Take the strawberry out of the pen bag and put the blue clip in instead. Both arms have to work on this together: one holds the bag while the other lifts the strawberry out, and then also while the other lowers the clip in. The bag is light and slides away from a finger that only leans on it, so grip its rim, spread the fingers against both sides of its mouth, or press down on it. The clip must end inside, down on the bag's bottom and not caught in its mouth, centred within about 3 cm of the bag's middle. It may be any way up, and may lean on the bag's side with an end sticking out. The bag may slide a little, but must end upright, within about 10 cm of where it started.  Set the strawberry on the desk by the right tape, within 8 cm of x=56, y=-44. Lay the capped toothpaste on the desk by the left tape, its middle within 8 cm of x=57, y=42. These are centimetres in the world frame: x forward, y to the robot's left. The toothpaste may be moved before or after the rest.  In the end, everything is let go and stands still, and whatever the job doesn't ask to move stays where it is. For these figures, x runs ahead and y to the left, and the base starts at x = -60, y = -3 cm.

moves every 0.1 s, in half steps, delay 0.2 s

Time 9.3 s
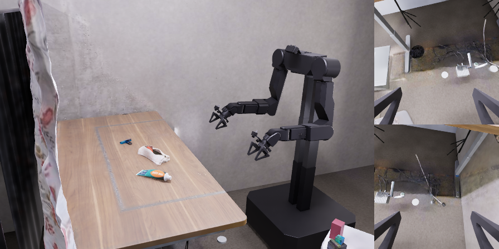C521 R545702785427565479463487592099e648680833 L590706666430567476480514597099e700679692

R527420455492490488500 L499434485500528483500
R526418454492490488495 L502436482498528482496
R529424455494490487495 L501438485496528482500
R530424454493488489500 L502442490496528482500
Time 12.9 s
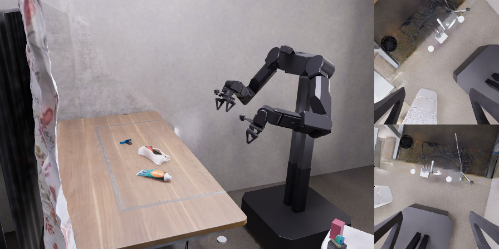C521 R556669761466587465448514584094e600659842 L584678658469594515544500590090e675650647

B521502500
B521502500
B521503500
B521503500
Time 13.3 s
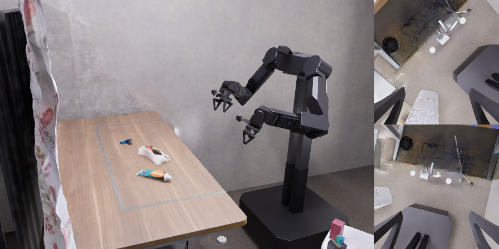C521 R551669759466587465448514584094e596659840 L579678656469594515544500590090e670650645

B521503500
B521503500
B521503500
B521503500
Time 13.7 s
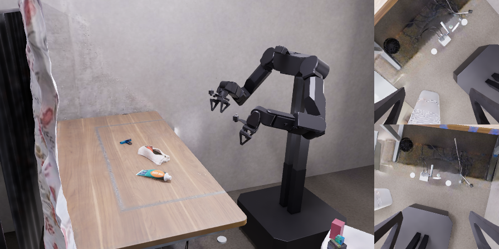C521 R547669757466587465448514584094e591659838 L575678654469594515544500590090e666650643

B521503500
B521503500
B521503500
B521503500
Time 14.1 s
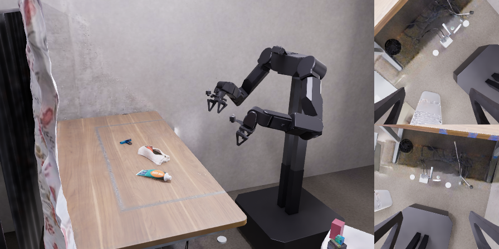C521 R542669755466587465448514584094e586659836 L570678651469594515544500590090e661650641

B521503500
B521502500
B521502500
B521502500
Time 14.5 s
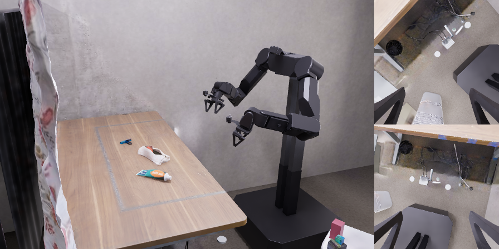C521 R537669752466587465448514584094e582659833 L565678649469594515544500590090e656650638

B521503500
B521503500
B521503500
B521503500
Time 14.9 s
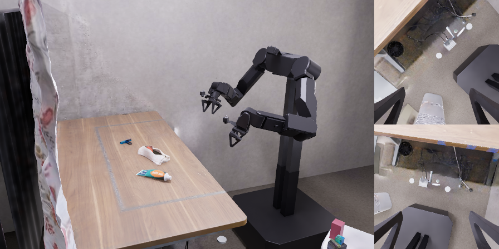C521 R533669750466587465448514584094e577659831 L561678647469594515544500590090e652650636

B521503500
B522503500
B522503500
B522503500
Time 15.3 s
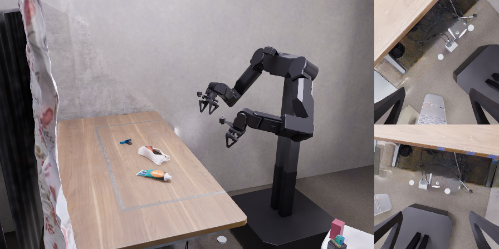C521 R528669748466587465448514584094e573659829 L556678645469594515544500590090e647650634

B521503500
B521503500
B521503500
B521502500
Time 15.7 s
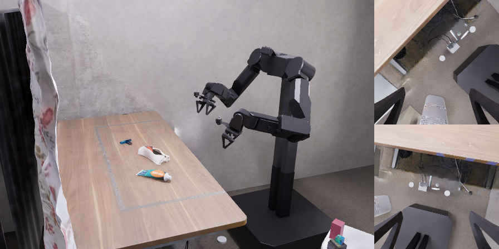C521 R523669746466587465448514584094e568659827 L551678643469594515544500590090e642650632

B521502500
B521502500
B521503500
B521503500
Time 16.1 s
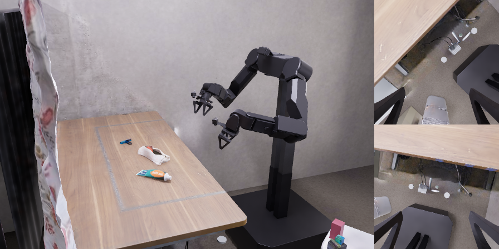C521 R519669744466587465448514584094e563659825 L546678641469594515544500590090e638650630

B521503500
B521503500
B521503500
B521503500
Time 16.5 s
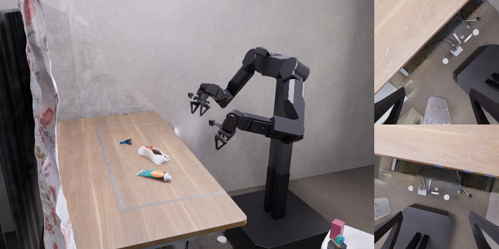C521 R514669742466587465448514584094e558659823 L542678638469594515544500590090e633650628

B521503500
B521503500
B521503500
B521503500
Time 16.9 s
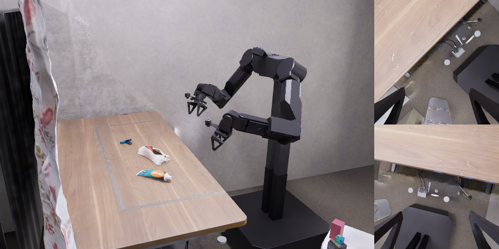C521 R509669739466587465448514584094e554659820 L537678636469594515544500590090e628650625

B521503500
B521502500
B521502500
B521502500
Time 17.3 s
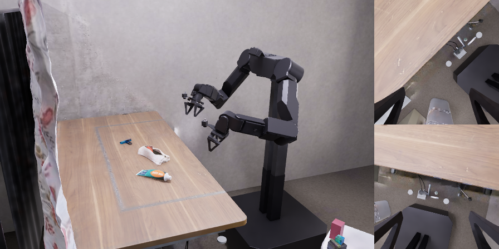C521 R505669737466587465448514584094e549659818 L533678634469594515544500590090e624650623

B521503500
B521503500
B521503500
B521503500
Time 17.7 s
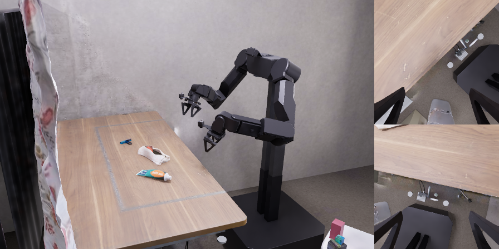C521 R500669735466587465448514584094e544659816 L528678632469594515544500590090e619650621

B521503500
B521503500
B521503500
B521503500
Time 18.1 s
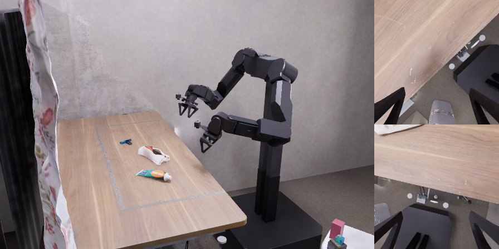C521 R495669733466587465448514584094e540659814 L523678630469594515544500590090e614650619

B521503500
B522503500
B522503500
B522502500
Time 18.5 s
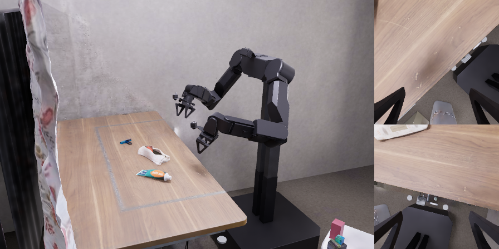C521 R491669731466587465448514584094e535659812 L519678628469594515544500590090e610650617

B521502500
B521502500
B521503500
B521503500
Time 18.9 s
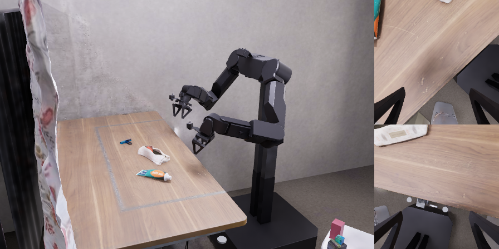C521 R486669728466587465448514584094e530659809 L514678625469594515544500590090e605650614

B521503500
B521503500
B521503500
B521503500
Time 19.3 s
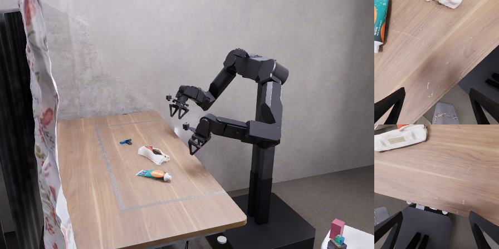C521 R481669726466587465448514584094e526659807 L509678623469594515544500590090e600650612

B521503500
B521503500
B521503500
B521503500
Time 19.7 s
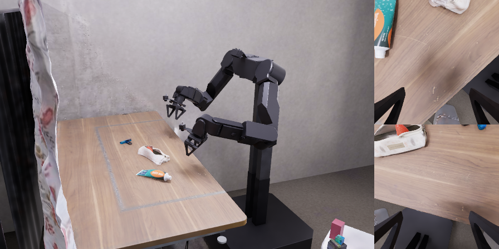C521 R477669724466587465448514584094e521659805 L505678621469594515544500590090e596650610

B521503500
B521502500
B521502500
B521502500
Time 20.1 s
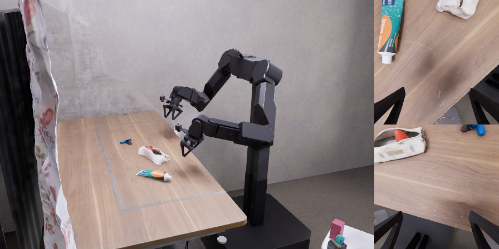C521 R472669722466587465448514584094e516659803 L500678619469594515544500590090e591650608

B521503500
B521503500
B521503500
B521503500
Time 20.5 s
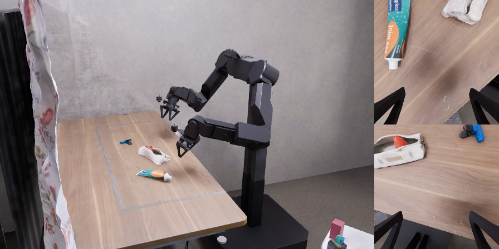C521 R467669720466587465448514584094e512659801 L495678617469594515544500590090e586650606

B521503500
B521503500
B521503500
B521503500
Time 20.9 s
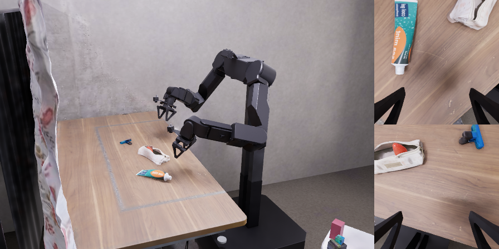C521 R463669718466587465448514584094e507659799 L491678615469594515544500590090e582650604

B521503500
B521503500
B521503500
B521503500
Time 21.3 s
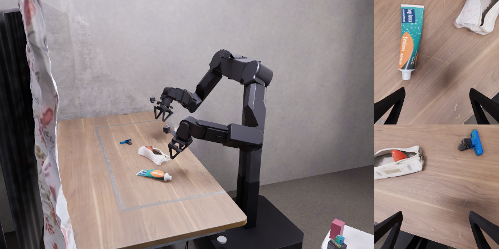C521 R458669715466587465448514584094e503659796 L486678612469594515544500590090e577650601

B521502500
B521502500
B522502500
B522503500
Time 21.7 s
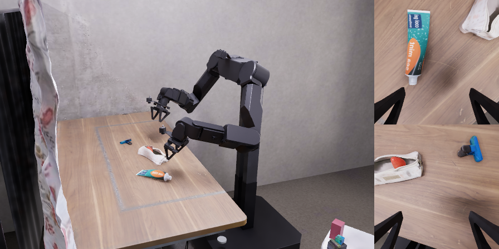C521 R453669713466587465448514584094e498659794 L481678610469594515544500590090e572650599

B522503500
B521503500
B521503500
B521503500
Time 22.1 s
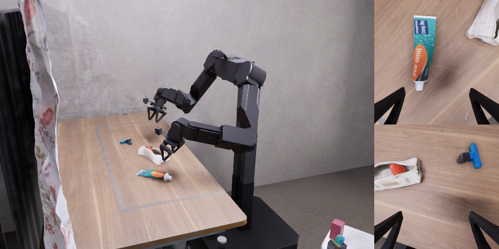C521 R449669711466587465448514584094e493659792 L476678608469594515544500590090e568650597

B521503500
B521503500
B521503500
B521503500
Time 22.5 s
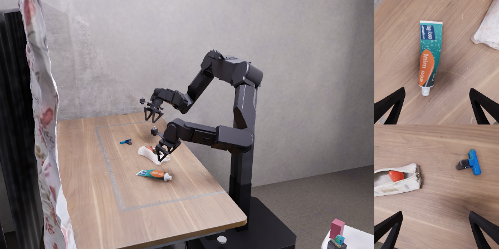C521 R444669709466587465448514584094e488659790 L472678606469594515544500590090e563650595

B521503500
B521503500
B516502500
B511502500
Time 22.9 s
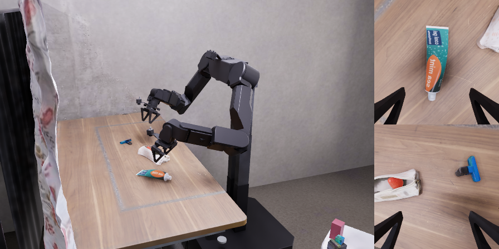C521 R439669707466587465448514584094e484659788 L467678604469594515544500590090e559650593

B506501500
hold
hold
hold
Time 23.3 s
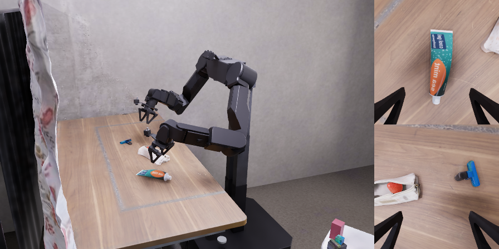C521 R437669705466587465448514584094e481659786 L464678602469594515544500590090e556650592

L504528501500506500495
L507558505498510499495
L515572499498508495495e514482484
L516576504503506492493e509478482
L514564490496504492494
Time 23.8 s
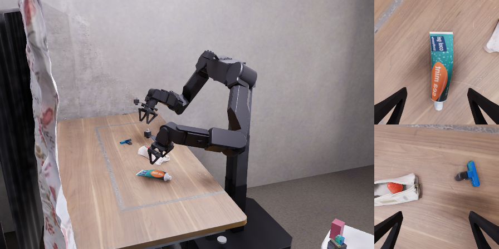C521 R436669705466587465448514584094e481659786 L463682604466593516548502588084e556650591

L503552491
L498540499
L497538508e487494500
L496536511e487494500
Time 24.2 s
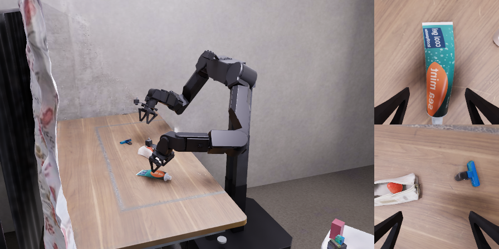C521 R436669705466587465448514584094e481659786 L464692603468593516550502586078e557649590

L501530503
L492514493
L491506497
L491506501
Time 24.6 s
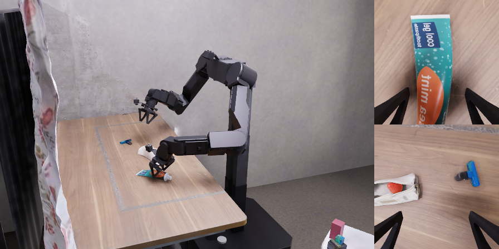C521 R436669705466587465448514584094e481659786 L465700606471594517551500586078e556649590

L490510503
L490514503
L492512504
L494506504501500498495
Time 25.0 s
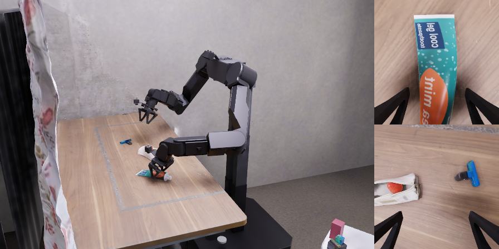C521 R436669705466587465448514584094e481659786 L464701605470594517550501586078e555649590

L495502502500502500495
L493500502500502500492
L496500500500500500492
L496500500500498500492
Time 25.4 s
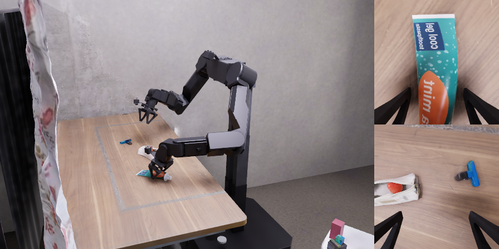C521 R436669705466587465448514584094e481659786 L463702605470594517551500586072e554649591

L497500501500500500492
L497500501500500500492
L498500499500500500492
L498498499500500500492
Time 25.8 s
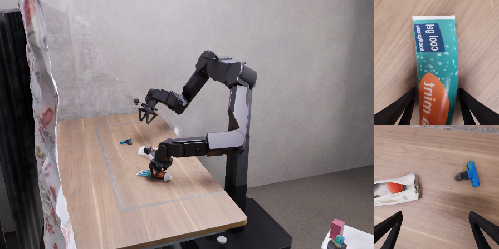C521 R436669705466587465448514584094e481659786 L463702606470594517551500586058e554649591

L500498500500500500492
L500498500500500500492
L500498500500500500492
L500498500500500500495
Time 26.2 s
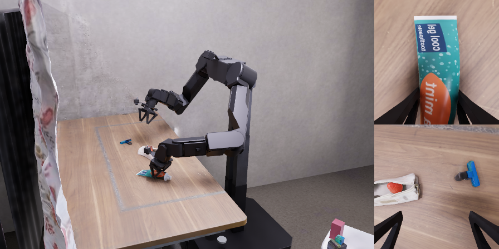C521 R436669705466587465448514584094e481659786 L463702605470594517551501586048e554649591

L500498500500500500495
L499498502500500500506
hold
hold
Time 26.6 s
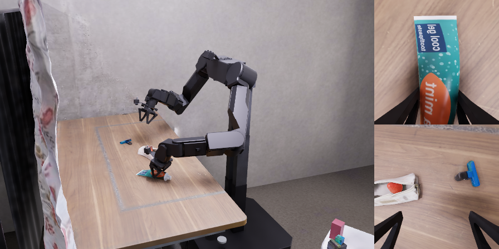C521 R436669705466587465448514584094e481659786 L463702605470594517551501586047e554649591

hold
L502462494
L505424487
L509420459
L510430427495500509500
L521450414497496503500e527442455
L524470417e523444460
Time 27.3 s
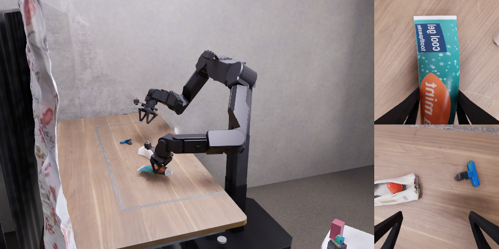C521 R436669706466587465448514584094e481659786 L464694603473594519552498585047e555646588

L528488406494498500500
L532502407497496497500
L524500434497494497500
L521496431496492499500
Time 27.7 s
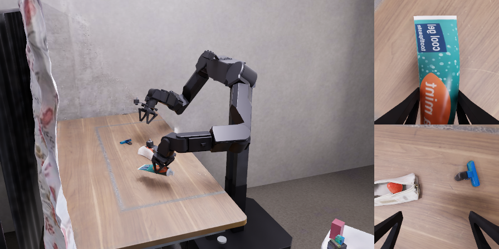C521 R436669706466587465448514584094e481659787 L468689590470593519553500585047e558638582

L525496426
L531498405497494497500
L527494422497492497500
L517514449496492499500
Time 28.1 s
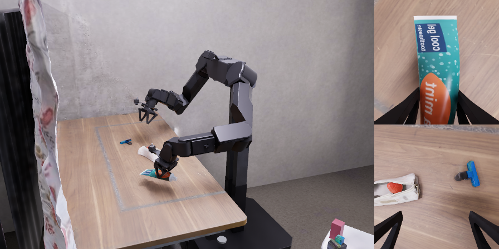C521 R436669706466587465448514584094e481659787 L471690580470593520554499584047e559635580

L510532472
L513538477
L509528488
L504524495
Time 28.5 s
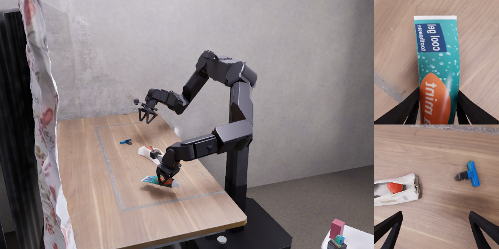C521 R436669706466587465448514584094e481659787 L474693571470594516551502586047e559633579

L504522495
L503520497
L503516499
L503514499
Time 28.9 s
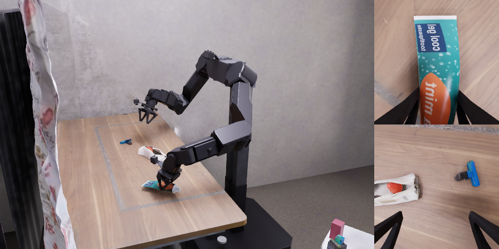C521 R436669706466587465448514584094e481659786 L474698570470594517551501586047e558634580

L503514499
L505516498
L505514498
L505510498501500498524
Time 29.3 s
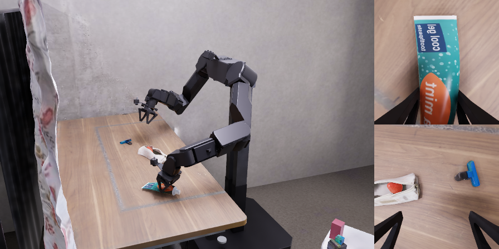C521 R436669706466587465448514584094e481659786 L474701570470594517551501586047e557634580

L504506500501500498524
L503502497501498498515
hold
hold
